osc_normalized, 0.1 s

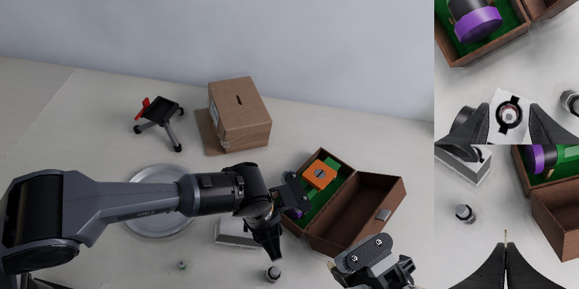R 176 -241 151, 41 39 -83, 70 -72 1, 1. L 253 -106 103, 21 -22 -95, -86 -51 -7, 33. Camera 1 -67 688, 58 15 -80, 25 -97 0

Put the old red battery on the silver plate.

[0.000, 0.000, 0.000, 0.000, 0.000, 0.000, 1.00, 0.001, 0.002, -0.012, 0.000, 0.000, 0.000, 0.35]
